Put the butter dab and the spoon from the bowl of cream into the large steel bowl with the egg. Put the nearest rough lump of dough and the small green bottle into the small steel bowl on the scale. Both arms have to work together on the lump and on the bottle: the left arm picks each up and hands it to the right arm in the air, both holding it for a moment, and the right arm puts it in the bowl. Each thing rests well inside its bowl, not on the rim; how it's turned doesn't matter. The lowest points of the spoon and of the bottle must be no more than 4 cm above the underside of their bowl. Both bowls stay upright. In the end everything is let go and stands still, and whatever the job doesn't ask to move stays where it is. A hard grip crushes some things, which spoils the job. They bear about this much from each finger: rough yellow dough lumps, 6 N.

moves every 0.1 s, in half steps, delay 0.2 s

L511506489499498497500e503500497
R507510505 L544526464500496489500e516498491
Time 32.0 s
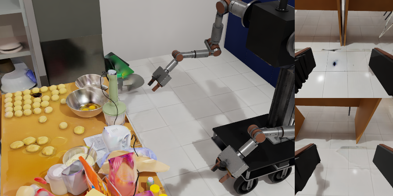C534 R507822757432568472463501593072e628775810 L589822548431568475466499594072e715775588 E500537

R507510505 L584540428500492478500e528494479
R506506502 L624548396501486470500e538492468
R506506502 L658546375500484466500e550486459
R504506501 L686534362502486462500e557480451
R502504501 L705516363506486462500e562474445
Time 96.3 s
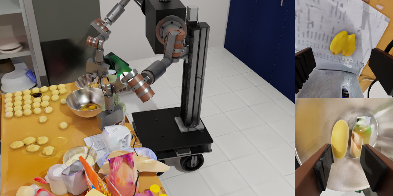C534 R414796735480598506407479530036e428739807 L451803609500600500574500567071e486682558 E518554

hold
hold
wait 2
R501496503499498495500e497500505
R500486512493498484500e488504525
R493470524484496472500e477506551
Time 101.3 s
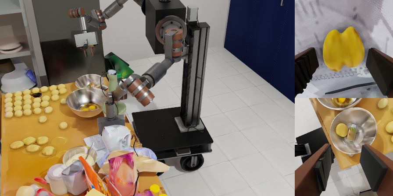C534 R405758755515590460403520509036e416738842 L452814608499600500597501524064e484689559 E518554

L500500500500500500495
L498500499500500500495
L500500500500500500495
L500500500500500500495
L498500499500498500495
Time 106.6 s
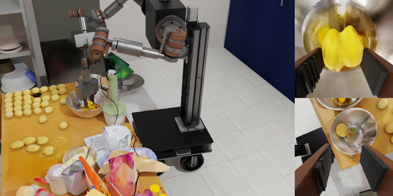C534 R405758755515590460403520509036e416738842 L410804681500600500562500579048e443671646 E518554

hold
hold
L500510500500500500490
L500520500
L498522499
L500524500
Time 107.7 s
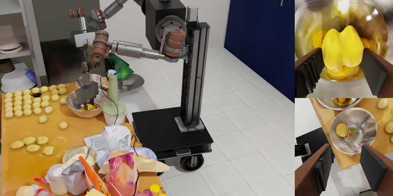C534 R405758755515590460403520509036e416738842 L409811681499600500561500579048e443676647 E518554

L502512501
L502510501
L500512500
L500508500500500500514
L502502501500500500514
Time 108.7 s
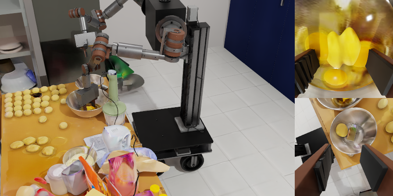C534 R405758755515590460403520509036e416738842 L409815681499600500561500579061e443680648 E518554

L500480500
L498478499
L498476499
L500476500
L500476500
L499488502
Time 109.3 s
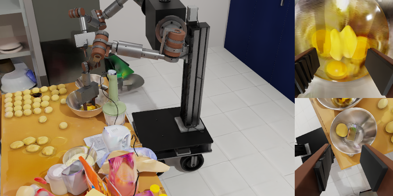C534 R405758755515590460403520509036e416738842 L410810681499600500562501579061e443676647 E518554

hold
hold
hold
L489464480500488500500e501474478
L470384439500460500500e510414434
L465326420500442500500e524374406
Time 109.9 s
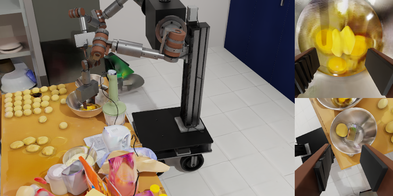C534 R405758755515590460403520509036e416738842 L410806680500600500560500580061e444672645 E518554

L476356442502456501500e529398425
L489438480502484504500e516456468
L498488496
hold
hold
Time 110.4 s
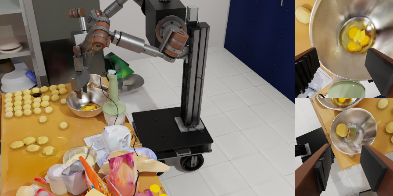C534 R405758755515590460403520509036e416738842 L404778667499600500531500595061e448652631 E518554

hold
L493502475500490500500e501502487
L476504410500464500500e505500452
L466508328499434502500e512496412
L476514260500410504500e526498379
L505524222501396503500e540502357
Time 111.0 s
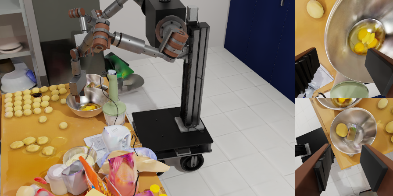C534 R405758755515590460403520509036e416738842 L402779659500600500520500598061e448653626 E518554

L546536213502390501500e551514354
L583546234503392499500e561520362
L606550279502406497500e563526382
L600546341502428497500e554524409
L569530413502458497500e534516448
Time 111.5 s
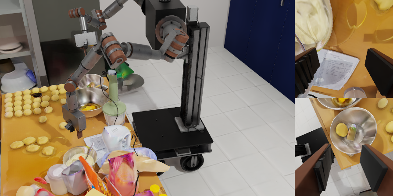C534 R405758755515590460403520509036e416738842 L411788582498600499424499565061e460655589 E518554

L527512469501484498500e513506482
L503502495
hold
hold
hold
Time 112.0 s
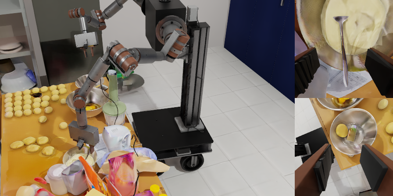C534 R405758754515590460402520509036e415738842 L424794565500600500409500541061e467658577 E518554

hold
L501510505500494500492
L502518513499488502492
L505522515500488500484
L508524514501488498484
L503524511500490500486
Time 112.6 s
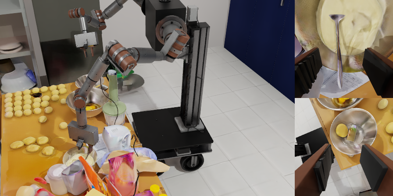C534 R405758754515590460402520509036e415738842 L423795567499600500407499536050e466659579 E518554

L502524508498494499489
L504526505498496499494
L503528502
L502528501
L502526501
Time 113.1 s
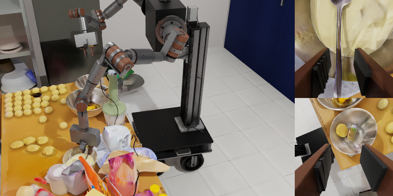C534 R405758754515590460402520509036e416738842 L424802569499600499404500529030e463663581 E518554

L502516501
L502506501500500500492
L500502500500500500492
L500500500500500500485
L500500500500500500486
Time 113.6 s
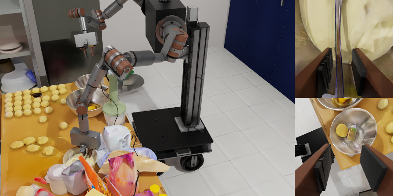C534 R405758754515590460402520509036e416738842 L423806569499600499404499529023e462666581 E518554

L500500500500500500491
L500500500500500500492
L500500500500500500493
L500500500500500500495
L500500500500500500495
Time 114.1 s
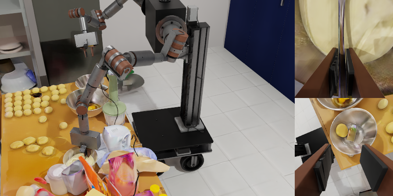C534 R405758754515590460402520509036e416738842 L424806569499600499404499529009e462666581 E518554

L500490500
L500480500
L500478500
L498478499
L498478499
L498478499
L500478500
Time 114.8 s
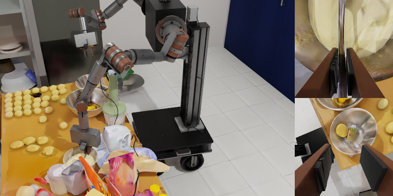C534 R405758754515590460402520509036e416738842 L424802570499600499404500529009e462662581 E518554

L500478500
L500478500
L498476499
L498486499
hold
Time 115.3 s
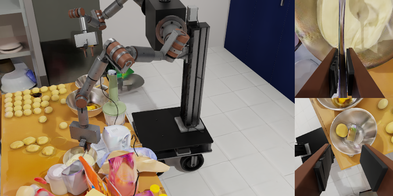C534 R405758754515590460402520509036e416738842 L424796570499600499404500529009e464658582 E518554

hold
hold
L485492519502506501492e495496509
L444470569501528503492e478484538
L406446635500556504492e462470577
L392428698500576504492e452462611
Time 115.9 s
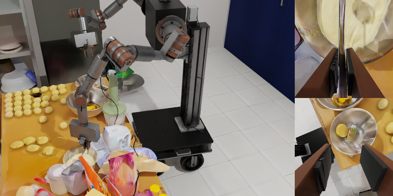C534 R405758754515590460402520509036e415738842 L422793573499600500406500534009e463655585 E518554

L405424748499588502492e452460634
L439430772499594502492e461466646
L479444770498592499492e474472644
L513458741498582496492e484482632
L530474688499564497492e494490603
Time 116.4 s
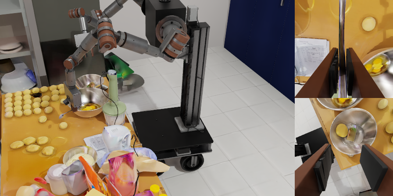C534 R405758754515590460403520509036e416738842 L400775634497600501457498590009e453646615 E518554

L527486610498538499492e499494562
L512496539498514499492e500498523
L503500506
hold
hold
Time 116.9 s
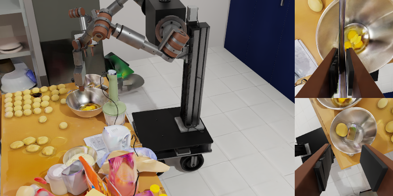C534 R405758755515590460403520510036e416738843 L405769668500600500497500600009e450645636 E518554

hold
L508542509499512502492e490524513
L537632535496538502492e470576545
L581692563498558499492e463618569
L588656560501548494492e475600555
L546566524501520494492e491544523
L509510505
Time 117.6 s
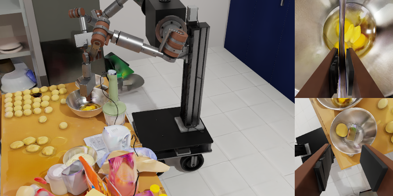C534 R405758755515590460403520509036e416738842 L415797677498600500526501597009e446658644 E518554

hold
hold
hold
L500510500
L500518500
L498518499
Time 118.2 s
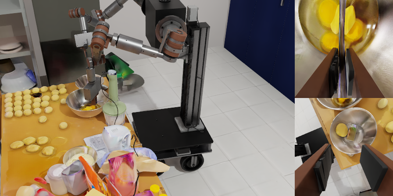C534 R405758755515590460403520509036e416738842 L419802679500600500531500595009e445664647 E518554

L501522498
L501520498
L501518498
L501516498
L500514500
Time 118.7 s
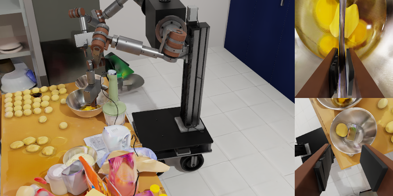C534 R405758755515590460403520509036e416738842 L418807679500600501531500595009e444668647 E518554

L502506501500500500520
L502502501500500500520
L498500499500500500507
hold
hold
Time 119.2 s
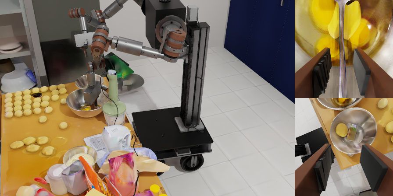C534 R405758755515590460403520509036e416738842 L417809679500600501531500595028e444670648 E518554

hold
L500492500
L500482500
L502482501
L499480502
L500480500
L498480499
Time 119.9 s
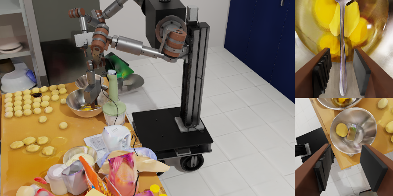C534 R405758755515590460403520509036e416738842 L418806679500600500531500595028e444667647 E518554

L498480499
L500480500
L500488500
hold
hold
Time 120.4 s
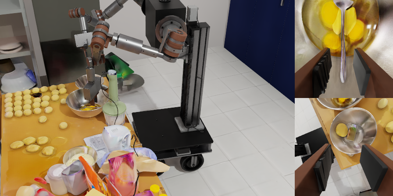C534 R405758755515590460403520509036e416738842 L418801679500600500531500595028e445663646 E518554

hold
L502470504e503482483
L503402506499498497500e512448435
L498348503500500500500e520430401
L492370502e523444416
L494442503e512476463
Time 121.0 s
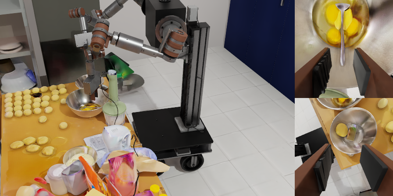C534 R405758755515590460403520509036e416738842 L419787679502600499531501595028e446657639 E518554

L496488502
hold
hold
hold
hold
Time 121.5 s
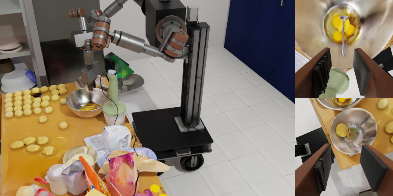C534 R405758755515590460403520509036e416738842 L418774679500600500531500595028e449650629 E518554

hold
hold
hold
hold
hold
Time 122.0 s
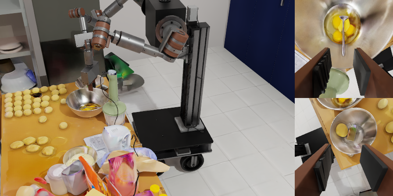C534 R405758755515590460403520509036e416738842 L418774679500600500531500595028e449650629 E518554

hold
hold
hold
hold
